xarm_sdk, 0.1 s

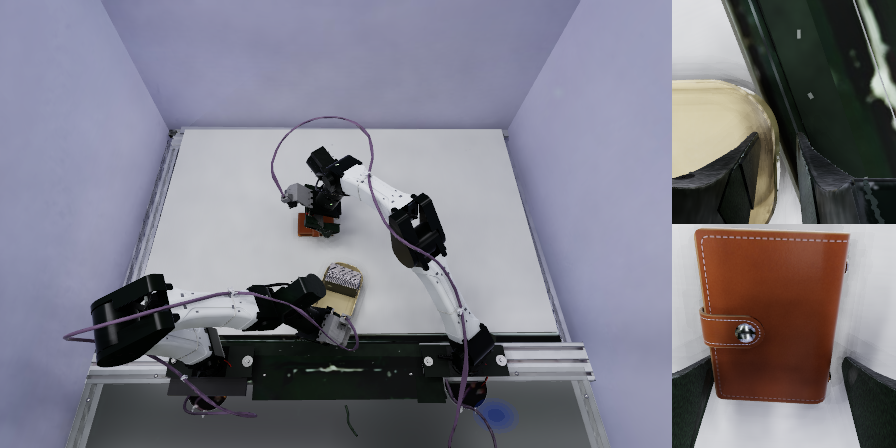R 391 38 18, -4 40 -91, 100 5 -2, 86. L 65 23 23, -17 -69 -71, -93 34 -11, 24. Camera -164 13 953, 50 -1 -86, 0 -100 1
right.set_servo_cartesian([391.2, 37.6, 17.9, -178.6, -23.9, 92.0])
right.set_gripper_position(850)
left.set_servo_cartesian([64.5, 23.4, 23.3, -171.2, -44.2, -116.3])
left.set_gripper_position(235)

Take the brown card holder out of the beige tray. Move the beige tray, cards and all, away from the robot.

right.set_servo_cartesian([390.0, 40.4, 18.3, -178.8, -24.2, 92.6])
left.set_servo_cartesian([64.4, 23.6, 22.9, -171.5, -44.2, -116.1])
left.set_gripper_position(232)
